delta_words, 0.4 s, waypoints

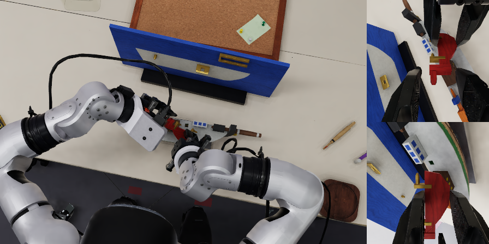R 2 799 185, -11 77 62, -56 47 -68, 24. L -34 761 209, 65 76 -1, -56 47 -68, 34. Camera 940, 0 96 26, 100 0 0

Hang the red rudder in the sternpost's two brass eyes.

R right 0 tipaway 0 close 24 L left 1 down 3 tipaway 0 close 34
